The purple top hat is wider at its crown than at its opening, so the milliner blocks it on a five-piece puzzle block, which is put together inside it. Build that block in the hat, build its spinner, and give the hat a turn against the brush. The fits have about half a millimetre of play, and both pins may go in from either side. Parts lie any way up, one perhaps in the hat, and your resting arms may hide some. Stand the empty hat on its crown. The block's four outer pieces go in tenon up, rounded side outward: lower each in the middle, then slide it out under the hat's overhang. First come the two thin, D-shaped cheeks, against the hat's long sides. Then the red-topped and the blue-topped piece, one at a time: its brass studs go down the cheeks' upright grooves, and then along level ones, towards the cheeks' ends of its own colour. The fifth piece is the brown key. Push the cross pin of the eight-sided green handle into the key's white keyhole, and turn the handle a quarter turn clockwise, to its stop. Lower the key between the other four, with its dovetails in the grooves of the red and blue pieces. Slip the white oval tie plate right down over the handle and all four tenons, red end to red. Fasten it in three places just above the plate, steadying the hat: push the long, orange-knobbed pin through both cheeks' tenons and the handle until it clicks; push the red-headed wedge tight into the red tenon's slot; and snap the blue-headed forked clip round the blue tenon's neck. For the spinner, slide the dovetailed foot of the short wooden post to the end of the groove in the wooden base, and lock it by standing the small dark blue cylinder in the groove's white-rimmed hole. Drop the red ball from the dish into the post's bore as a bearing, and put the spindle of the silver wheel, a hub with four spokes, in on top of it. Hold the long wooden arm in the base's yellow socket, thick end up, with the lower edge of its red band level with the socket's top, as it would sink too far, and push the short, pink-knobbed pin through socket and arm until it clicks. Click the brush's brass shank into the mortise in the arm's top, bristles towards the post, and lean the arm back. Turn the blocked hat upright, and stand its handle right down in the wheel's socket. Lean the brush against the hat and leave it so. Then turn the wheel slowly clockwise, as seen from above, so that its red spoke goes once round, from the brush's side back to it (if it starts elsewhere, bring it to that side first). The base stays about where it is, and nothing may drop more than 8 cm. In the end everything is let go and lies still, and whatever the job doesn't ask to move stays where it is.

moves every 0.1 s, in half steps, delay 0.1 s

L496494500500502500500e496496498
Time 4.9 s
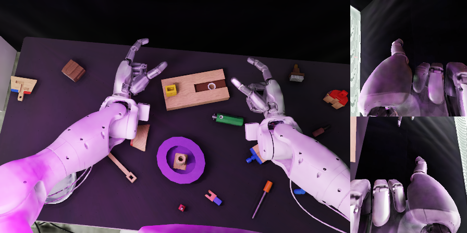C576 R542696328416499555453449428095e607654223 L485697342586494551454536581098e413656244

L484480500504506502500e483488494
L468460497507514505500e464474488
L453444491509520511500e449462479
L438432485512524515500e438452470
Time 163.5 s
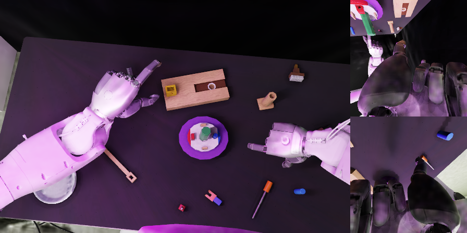C576 R568720274510599504583494445092e595598234 L482682319562557554510426567079e393640232

R504556389496494504500e522526496
R495540402497496508500e520522496
R495522436499498508500e512514497
R497508476e504506500
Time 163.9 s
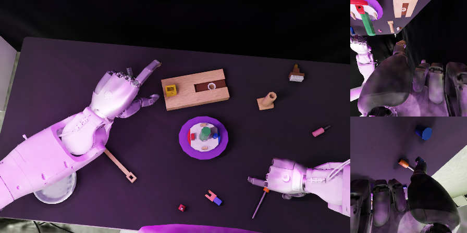C576 R568729255506600503585496448092e598602234 L482682319562557554510426567079e393640232

R499502494
hold
hold
hold
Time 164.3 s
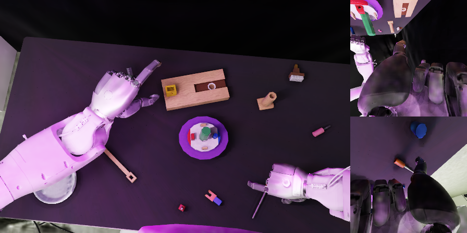C576 R568729253505600503585497448092e599603234 L482682319562557554510426567079e393640232

hold
R500502500500500500460
R500506500500500500460
R500506502500500500460
R498506502500500500480e526512483
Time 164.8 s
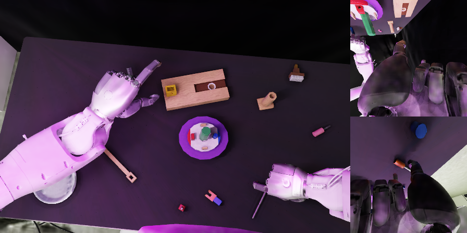C576 R568730253505600503585497448045e599604234 L482682319562557554510426567079e393640232

R498506500500500500492e530514481
R500506500
R500506500
R500506500
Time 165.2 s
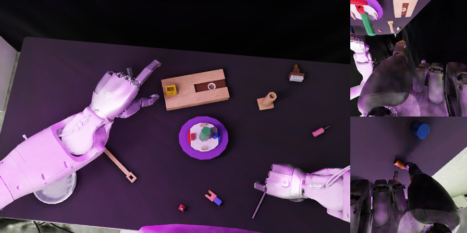C576 R568731254505600503585497448029e603606232 L482682319562557554510426567079e393640232

R500512502e515516492
R500518502e517522492
R502516500
R500512500
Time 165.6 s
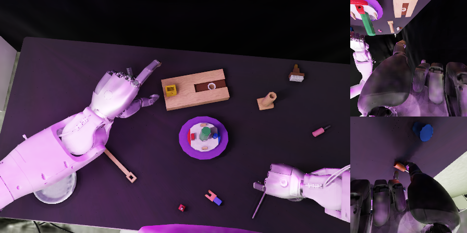C576 R568734254505600503585497448029e604609231 L482682319562557554510426567079e393640232

R500508500
R500504500
R498504500500500500488
R498508500500500500488e511510493
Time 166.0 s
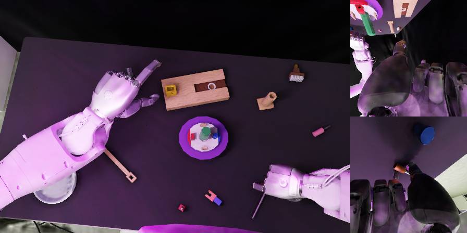C576 R568736254505600503585497448024e605610231 L482682319562557554510426567079e393640232

R500506500500500500477e511508493
R502502500500500500483
R500500500500500500490
R500500500500500500490
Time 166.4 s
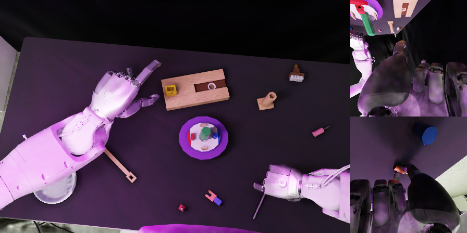C576 R568736254505600503585497448013e606611230 L482682319562557554510426567079e393640232

R500500500500500500490
R500492500
R500484500
R500476502
R500472502
R500472500
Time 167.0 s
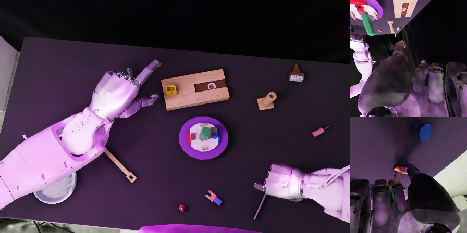C576 R568732254505600503585497448013e606608229 L482682319562557554510426567079e393640232

R500472500
R502472500
R502480500
R500492500
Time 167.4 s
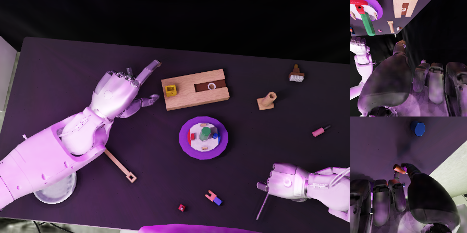C576 R568726254505600503585497448013e607603227 L482682319562557554510426567079e393640232

Re507504493
Re507504493
hold
hold
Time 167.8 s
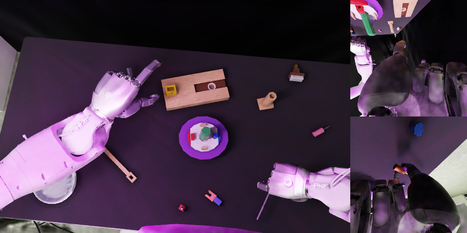C576 R568726254505600503585497448013e607603226 L482682319562557554510426567079e393640232

hold
L502500498e500500500
L506502495496498496500e500504500
L510506495491498491500e502508500
L513510493487498487500e504512502
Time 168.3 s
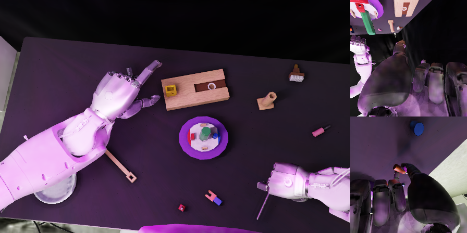C576 R568726254505600503585497448013e607603226 L483682318563557553508428569079e393640232

L517512488482498482500e504514500
L520516484480498478500e506518499
L524516481475498477500e506520499
L526518481471496473500e508524497
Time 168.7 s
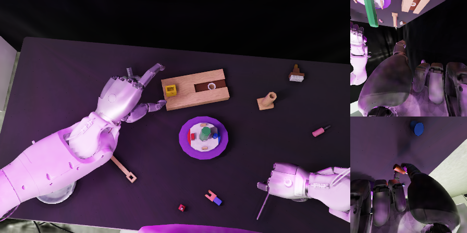C576 R568726254505600503585497448013e607603226 L487685316570554546496438578079e394644232

L526520479468494469500e508528497
L528522477466494467500e510530495
L527524475464494466500e509532493
L525524475462492462500e509534491
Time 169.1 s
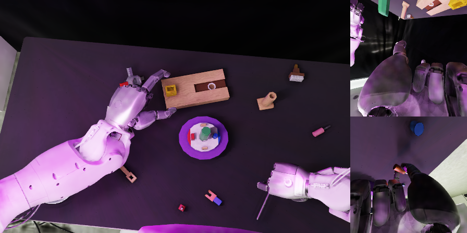C576 R568726254505600503585497448013e607603226 L492690311580547537481462590079e396650231

L525526473459490460500e511534489
L523528473457488460500e511536487
L521528474455486461500e510538483
L519528472455486459500e510538479
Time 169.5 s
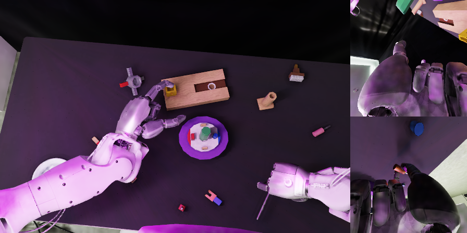C576 R568726254505600503585497448013e607603226 L497695306589532532466500594079e398657228

L515530472453484459500e512538477
L513534472453482459500e511536475
L511536471453482459500e511536473
L507536469454482461500e511534469
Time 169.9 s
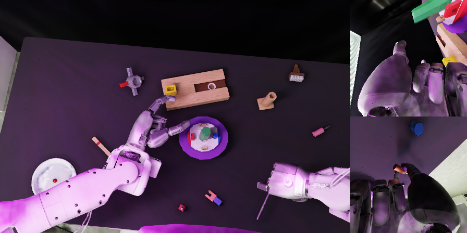C576 R568726254505600503585497448013e607603226 L500702300592515535462543582079e400665223

L505536469454480463500e510532467
L505538469456480465500e510530467
L503538468456480467500e510528467
L501538468456480469500e508526465
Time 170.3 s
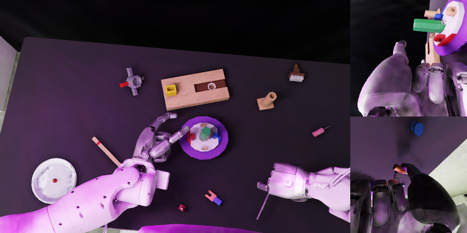C576 R568726254505600503585497448013e607603226 L501710293589503546468577555079e402672216

L499538468459480470500e508524465
L499536468461480472500e508520467
L499532468465482476500e507518469
L499530468468484479500e507516469
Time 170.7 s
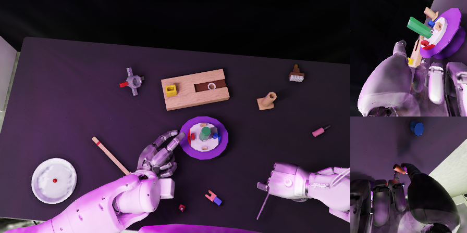C576 R568726254505600503585497448013e607603226 L501718286581501558481595525079e404676209

L499528472470486481500e507514471
L499524474474488483500e505510475
L500518478478488486500e504508479
L500518480481492488500e504506483
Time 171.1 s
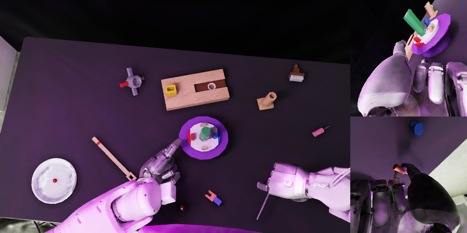C576 R568726254505600503585497448013e607603226 L500722282575502566493600504079e405679204

L502520478483496492500e502504486
L502520478485498496500e501502490
L504520479488500499500e501502494
L504520481490502501500
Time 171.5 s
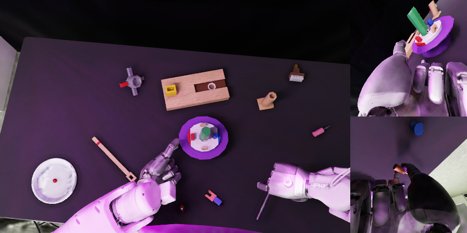C576 R568726254505600503585497448013e607603226 L500721281572501570499600500079e406680202

L504520481490502501500
L504520481490502499500
L504520481490502499500
L504520481490502499500
L504520481490502501500
L504520481490502501500
L504520481490502499500
L504520481490502499500
L504520481490502499500
L504520481490502501500
L504520481490502501500
L504520481490502501500
L506522483490502499460
L511524487490502499460
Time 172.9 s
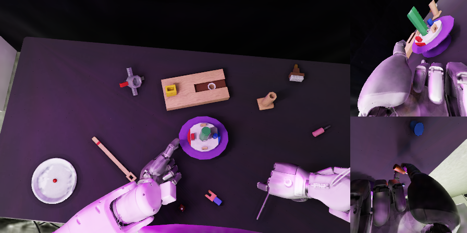C576 R568726254505600503585497448013e607603226 L500722281572502570498600499068e406680202

L515514494494502499462
L509502505498502500480
L507502505500502500492
L507502505
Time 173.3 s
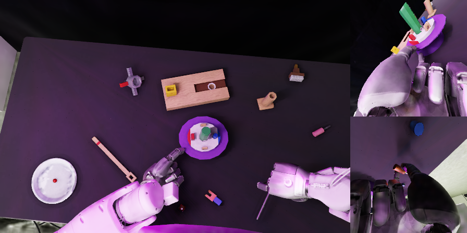C576 R568726254505600503585497448013e607603226 L502726280573505568498600494016e408681202

L506500501
L504500502
L504500504e500496514
L507500505e500496518
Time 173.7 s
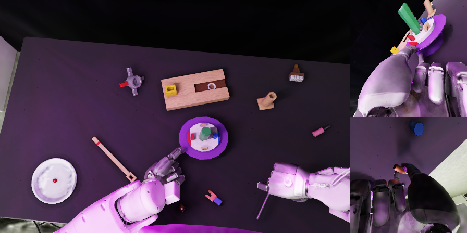C576 R568726254505600503585497448013e607603226 L504726280573505568499600494016e408681203

L505498508
L505498506
L506500503
L506500503
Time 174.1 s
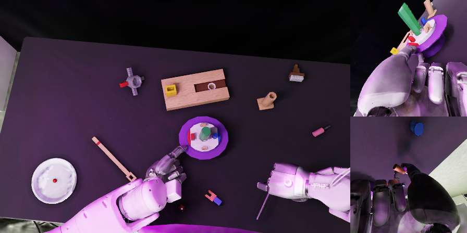C576 R568726254505600503585497448013e607603226 L504726281573505568499600494016e409681205

L506500503
L507500505
L504500504
L502500502498500500484
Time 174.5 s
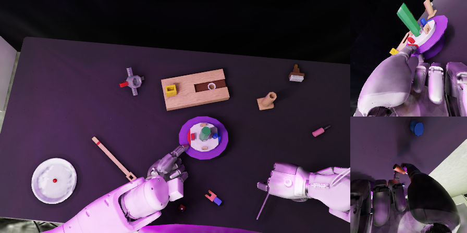C576 R568726254505600503585497448013e607603226 L505726282573505568499600494016e410681206

L502500500498500500484e497496510
Le497494508
hold
hold
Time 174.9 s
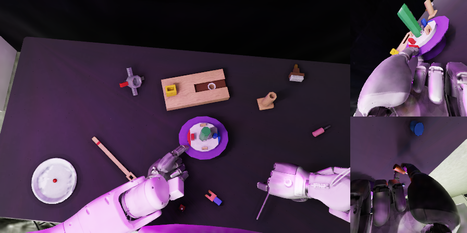C576 R568726254505600503585497448013e607603226 L506726283573505569499600494002e409681208

hold
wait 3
L497500506500516500500
L494500515500530500500
L490500521500534502500
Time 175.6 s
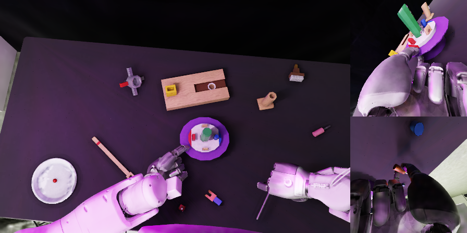C576 R568726254505600503585497448013e607603226 L506726283578505562499600494002e408679211

L490500523502532502500
L492500515502518502500
L492500515500516502500
L494500517500522500500
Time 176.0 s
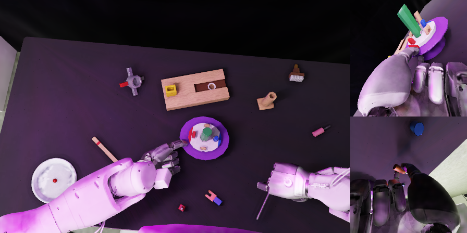C576 R568726254505600503585497448013e607603226 L505726286589505545498600494002e404672218

L494500517502520502500
L496500515502518502500
L496500515500518500500
L496500515500516500500
